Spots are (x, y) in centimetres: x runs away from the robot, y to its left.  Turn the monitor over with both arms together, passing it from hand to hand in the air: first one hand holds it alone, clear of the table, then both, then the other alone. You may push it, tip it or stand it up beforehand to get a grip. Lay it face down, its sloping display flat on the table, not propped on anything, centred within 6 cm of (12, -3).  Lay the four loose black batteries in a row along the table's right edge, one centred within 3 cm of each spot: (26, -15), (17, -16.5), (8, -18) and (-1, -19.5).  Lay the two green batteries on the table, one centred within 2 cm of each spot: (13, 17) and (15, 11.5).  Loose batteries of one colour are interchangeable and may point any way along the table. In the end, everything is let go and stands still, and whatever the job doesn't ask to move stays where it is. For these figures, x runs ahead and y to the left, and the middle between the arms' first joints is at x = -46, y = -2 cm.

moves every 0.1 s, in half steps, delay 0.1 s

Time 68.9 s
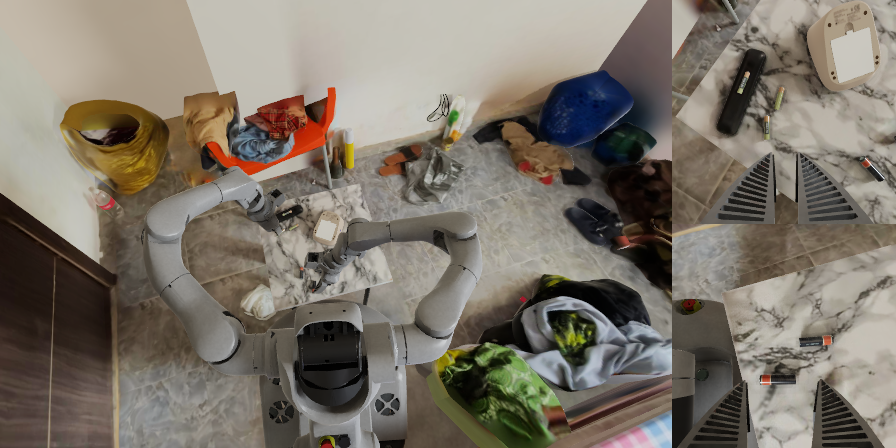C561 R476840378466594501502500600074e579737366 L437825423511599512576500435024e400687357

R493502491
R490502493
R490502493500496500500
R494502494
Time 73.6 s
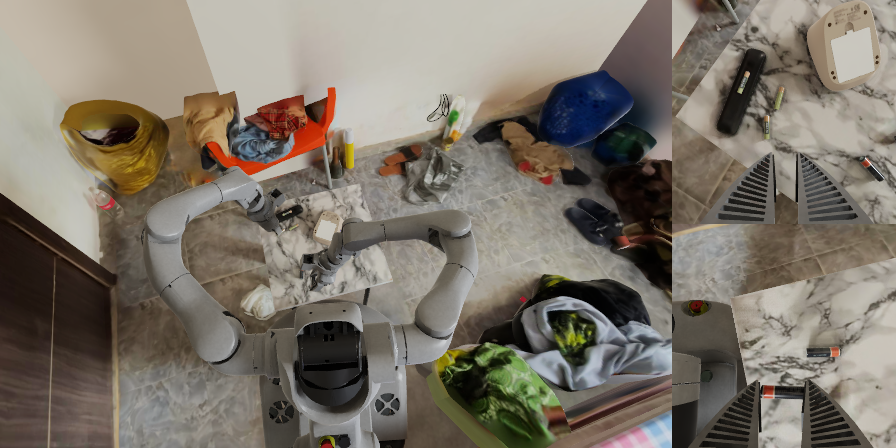C561 R473840376466594498498501600047e577737368 L437825423511599512576500435024e400687357

R546496527
R558494534502498502490
R540496525
R540494525
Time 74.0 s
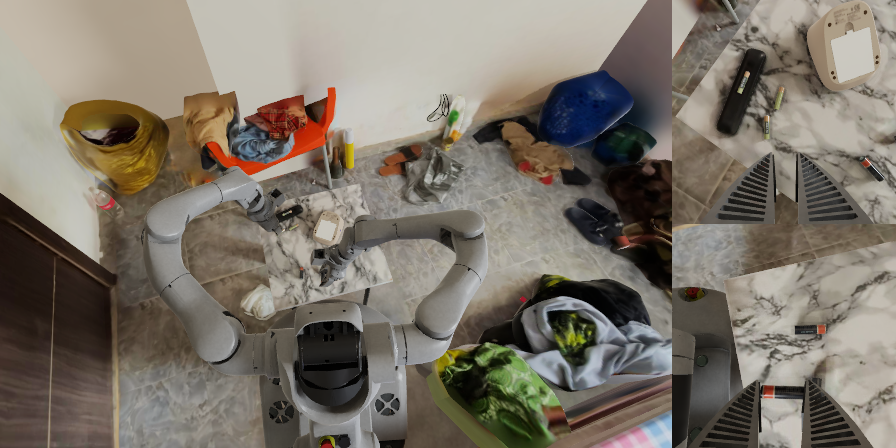C561 R482839381466594499497500600047e584733365 L437825423511599512576500435024e400687357

R552496530
R558494536500498500490
R558494536
R561496541e541494467
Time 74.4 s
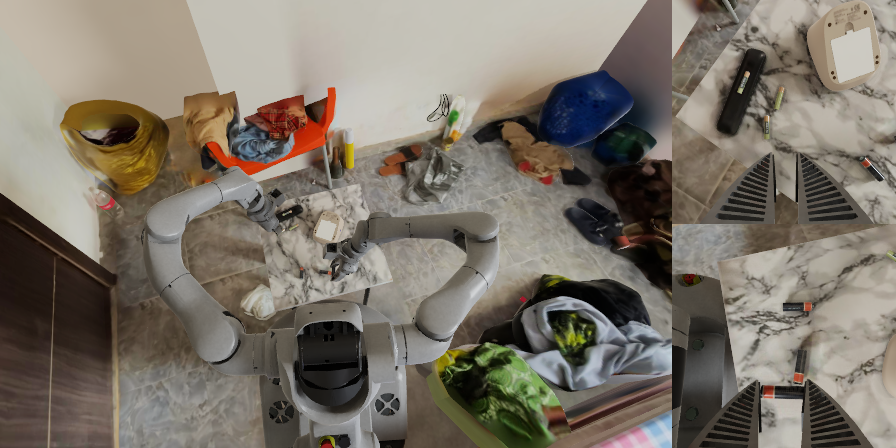C561 R493838386466594498496501600047e592729361 L437825423511599512576500435024e400687357

R561496539e539498467
R562500533500498500490
R564502533
R560498536
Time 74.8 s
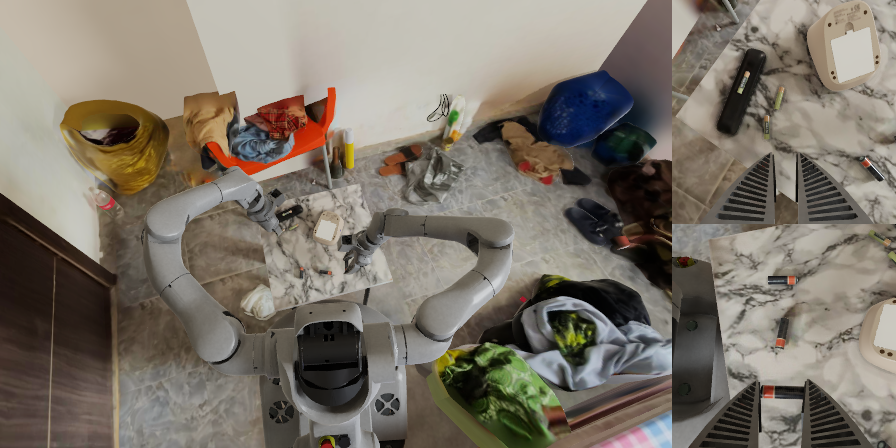C561 R505838393467594498494501600047e599728355 L437825423511599512576500435024e400687357

R562502537
R563506537
R564508535500498502490
R556516530e514516479
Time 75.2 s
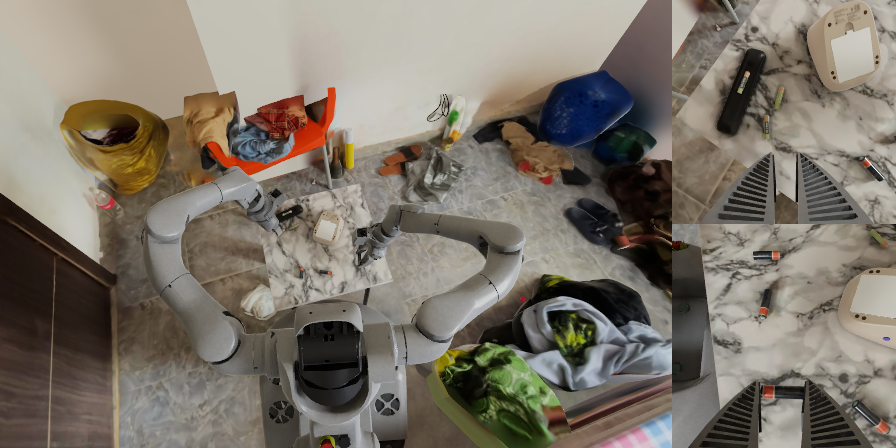C561 R518838400466594498494500600047e604727350 L437825423511599512576500435024e400687357

R548522526e507520484
R539528511498498500490
R524518504
R516520501
